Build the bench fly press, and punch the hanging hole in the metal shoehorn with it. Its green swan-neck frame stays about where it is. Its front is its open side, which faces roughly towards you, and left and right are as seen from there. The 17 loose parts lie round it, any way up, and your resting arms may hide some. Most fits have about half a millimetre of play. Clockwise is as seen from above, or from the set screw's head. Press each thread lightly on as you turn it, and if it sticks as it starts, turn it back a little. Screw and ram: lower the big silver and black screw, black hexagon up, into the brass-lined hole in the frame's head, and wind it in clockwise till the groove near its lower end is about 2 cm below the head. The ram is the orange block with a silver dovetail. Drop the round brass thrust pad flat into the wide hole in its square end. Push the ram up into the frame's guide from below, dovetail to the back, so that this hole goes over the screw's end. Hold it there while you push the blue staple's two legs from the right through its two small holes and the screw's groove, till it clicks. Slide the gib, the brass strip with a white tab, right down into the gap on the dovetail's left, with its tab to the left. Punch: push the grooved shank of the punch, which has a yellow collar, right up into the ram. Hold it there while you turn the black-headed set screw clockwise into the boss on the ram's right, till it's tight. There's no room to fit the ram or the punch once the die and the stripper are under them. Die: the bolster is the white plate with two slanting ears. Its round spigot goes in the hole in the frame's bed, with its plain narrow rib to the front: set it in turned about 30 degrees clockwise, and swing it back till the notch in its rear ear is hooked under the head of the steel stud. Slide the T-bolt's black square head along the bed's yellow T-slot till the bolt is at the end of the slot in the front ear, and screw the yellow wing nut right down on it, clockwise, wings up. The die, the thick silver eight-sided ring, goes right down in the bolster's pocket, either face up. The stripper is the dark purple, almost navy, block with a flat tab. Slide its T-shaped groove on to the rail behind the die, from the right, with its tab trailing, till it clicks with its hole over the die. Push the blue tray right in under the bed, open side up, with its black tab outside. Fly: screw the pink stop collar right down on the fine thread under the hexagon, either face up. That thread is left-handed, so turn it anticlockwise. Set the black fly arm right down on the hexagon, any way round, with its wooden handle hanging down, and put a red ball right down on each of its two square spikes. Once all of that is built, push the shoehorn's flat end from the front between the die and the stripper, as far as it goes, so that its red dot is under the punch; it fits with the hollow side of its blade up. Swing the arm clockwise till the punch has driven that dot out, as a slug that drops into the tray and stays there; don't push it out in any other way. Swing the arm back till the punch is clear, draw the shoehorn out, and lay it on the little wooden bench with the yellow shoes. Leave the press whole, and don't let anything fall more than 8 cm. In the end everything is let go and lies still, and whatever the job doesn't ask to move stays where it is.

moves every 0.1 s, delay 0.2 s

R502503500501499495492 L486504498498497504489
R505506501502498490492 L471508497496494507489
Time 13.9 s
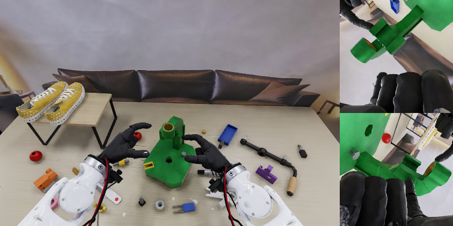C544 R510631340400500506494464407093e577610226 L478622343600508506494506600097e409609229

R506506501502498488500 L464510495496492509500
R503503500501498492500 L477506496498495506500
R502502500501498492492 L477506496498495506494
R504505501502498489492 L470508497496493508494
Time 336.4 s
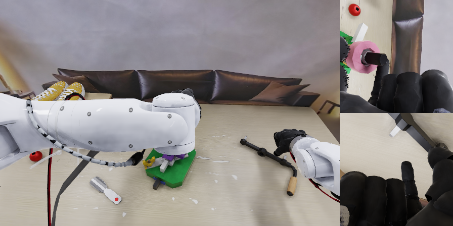C544 R605653360483598513440500420028e613568254 L495597354445579528547501588048e421555301

L502499500500500500495
L501499500500500500468e501493501
L501499500500500500470e501493501
L501498501501500501490
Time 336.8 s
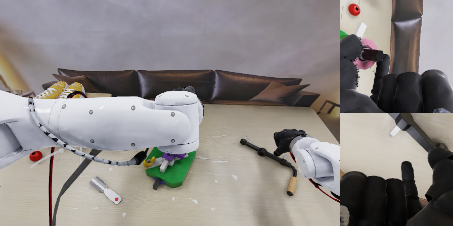C544 R605653360483598513440500420028e613568254 L496596354445579528546500589022e423554302

L501498501501500500490
L501498501501500500490
L500498501
L500498501
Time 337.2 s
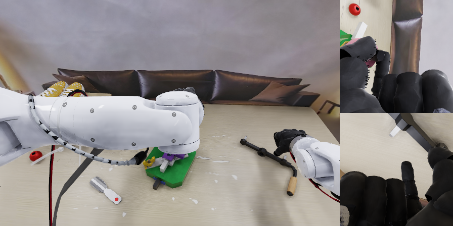C544 R605653360483598513440500420028e613568254 L496596354445579528546500589013e423553302

L500498500
L500498500
L501498501
L501498501
L500498501
L500498501
L501497501501508500490
L502497501501515500490
L500497501501517500490
L500497500501518500490
L499497500501518500490
L499497501501517499490
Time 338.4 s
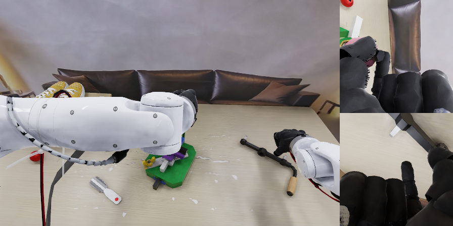C544 R605653360483598513440500420029e613568254 L497596354452579539563500577013e414552299

L499497501500517499490
L499497501500517500490
L499497501501517500490
L499498501501517500490
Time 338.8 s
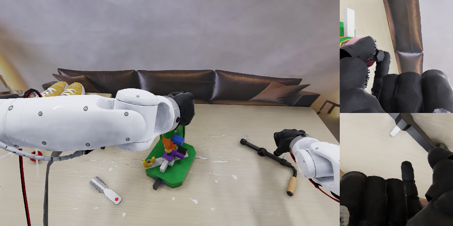C544 R605653360483598513440500420029e613568254 L497596354464579550581500558013e404550295

L499498501501517500490
L499498501501517500490
L499498501500517500490
L499499501500517500490
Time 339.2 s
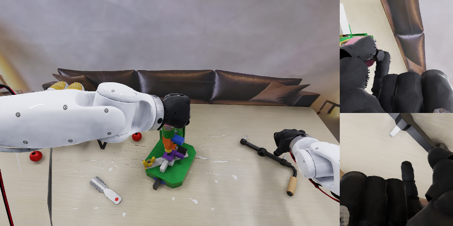C544 R605653360483598513440500420029e613568254 L497596354478579558594500535013e397548291

L499499501500517500490
L498499501500517500490
L499499501500516500491
L499499502500516500491
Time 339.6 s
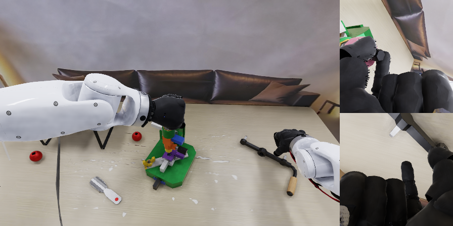C544 R605653360483598513440500420029e613568254 L497596354492579561599500513013e393546288

L499500502500517500491
L499500502500517500491
L500500502500517500491
L500500502500517500491
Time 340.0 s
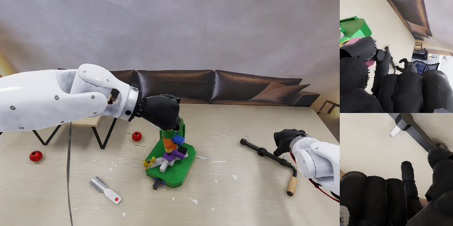C544 R605653360483598513440500420029e613568254 L496596354510579561599499485013e393544288

L500500502500517500491
L500500502500517501491
L500501502500517501491
L500501502500517500491
